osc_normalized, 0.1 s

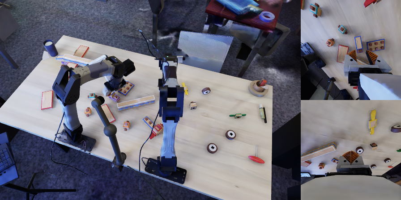R 381 -145 90, -2 -9 -100, 27 -96 8, 0. L 306 157 92, 7 28 -96, 87 -49 -8, 50. Camera -246 -248 1037, 51 17 -85, 32 -95 0

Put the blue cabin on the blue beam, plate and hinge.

[0.000, 0.000, 0.000, 0.000, 0.000, 0.000, 1.00, -0.005, -0.024, 0.012, -0.021, 0.013, -0.111, -0.20]
